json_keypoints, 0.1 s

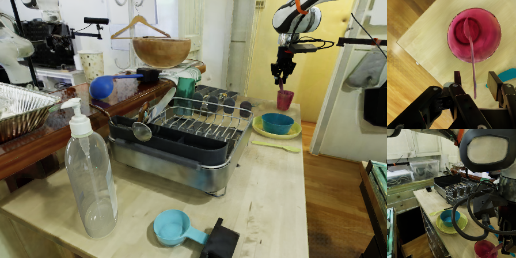R 441 -536 124, -2 1 -100, 65 76 -1, 36. Camera 392 585 378, 37 -81 -45, -91 -42 2
{"arm": {"points": [443.7, -537.3, 244.0, 422.8, -557.7, 124.3, 459.5, -515.1, 123.8]}}

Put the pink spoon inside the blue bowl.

{"arm": {"points": [440.2, -536.6, 234.8, 423.0, -557.8, 114.7, 458.7, -514.9, 114.9]}}
